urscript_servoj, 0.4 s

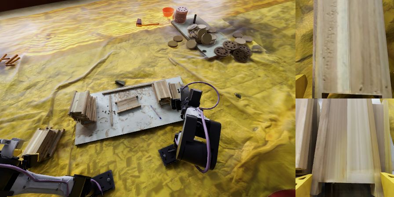R joints -39 64 15 5 -21 -18, 247 -356 43, 74 -15 -66, -21 -98 -2, 72. L joints 62 110 74 -58 36 93, 241 475 60, 49 -32 -81, -51 -86 3, 93. Camera -114 -28 740, 53 -18 -83, -36 -93 -3
servoj([-0.6813, 1.1158, 0.2557, 0.0801, -0.3579, -0.3085]) # right
rq_move(60) # right
servoj([1.0744, 1.9165, 1.2927, -1.0139, 0.6224, 1.6244]) # left
rq_move(3) # left

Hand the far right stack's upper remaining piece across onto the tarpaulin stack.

servoj([-0.6711, 0.9131, 0.5706, -0.4520, -0.3736, -0.3344]) # right
rq_move(171) # right
servoj([1.0223, 1.7788, 1.4043, -1.3138, 0.6104, 1.7071]) # left
rq_move(0) # left
